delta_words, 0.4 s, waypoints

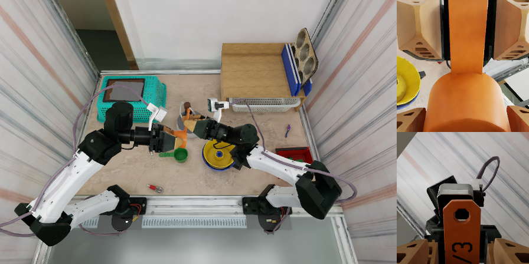R -44 578 357, -91 -41 11, -23 69 69, 46. L -72 614 313, 96 29 5, 24 -70 -67, 56. Camera 960, -1 88 48, 100 1 0

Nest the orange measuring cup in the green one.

R left 4 near 1 tipaway 0 close 45 L close 4
